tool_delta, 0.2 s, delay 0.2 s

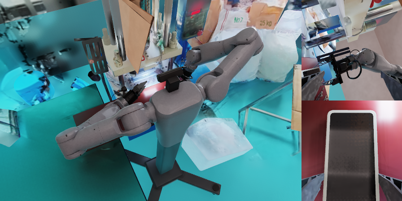R 195 1084 841, -31 94 -14, -41 0 91, 69. L -30 934 724, 72 -12 68, 14 -94 -31, 82. Camera 1159, 0 83 55, 100 0 0

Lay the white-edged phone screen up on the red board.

R499500504500500500486 L500500500500500500501
